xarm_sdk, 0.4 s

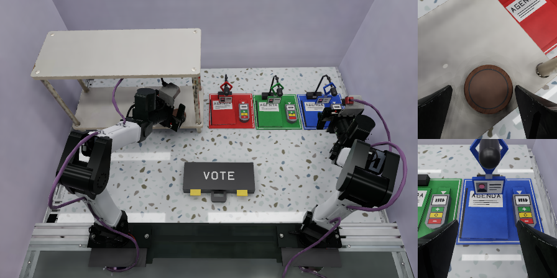R 410 -429 114, 98 1 -19, 0 -100 -1, 75. L 432 144 91, 70 -49 -52, -58 -82 0, 85. Camera -176 -5 964, 49 2 -87, 0 -100 -2
right.set_servo_cartesian([410.3, -429.1, 113.7, -178.0, -78.8, -1.7])
right.set_gripper_position(734)
left.set_servo_cartesian([432.4, 144.2, 91.2, -179.8, -58.7, -35.4])
left.set_gripper_position(834)

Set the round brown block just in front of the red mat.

right.set_servo_cartesian([410.5, -428.9, 113.8, -178.0, -78.8, -1.7])
right.set_gripper_position(744)
left.set_servo_cartesian([433.5, 141.3, 88.0, -180.0, -58.8, -35.7])
left.set_gripper_position(835)
